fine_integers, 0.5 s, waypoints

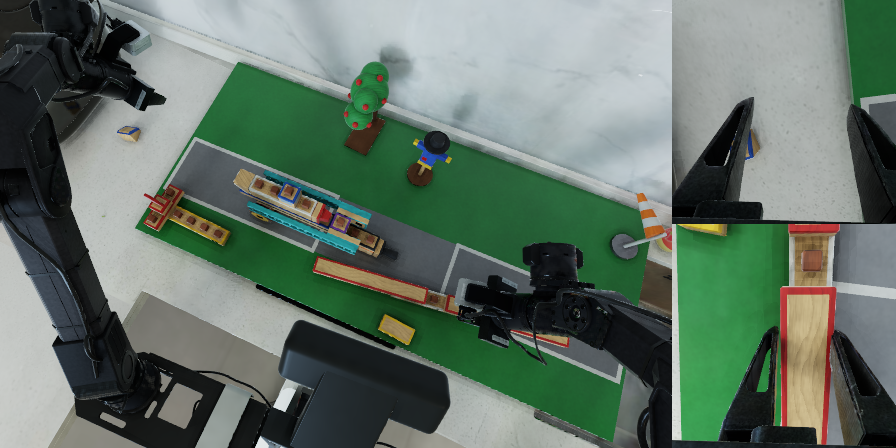R 300 -188 80, -4 41 -91, 100 6 -2, 31. L 476 524 145, 50 2 -87, -22 -96 -15, 54. Camera 179 19 740, 27 10 -96, 35 -94 0
30000,-18833,7952,-19211,-20335,-3954,3098,47560,52389,14500,-29260,3872,-7813,5398

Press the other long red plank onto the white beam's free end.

30000,-18808,7973,-19207,-20332,-3961,0,41334,61767,5399,-30238,-2845,-6294,5496
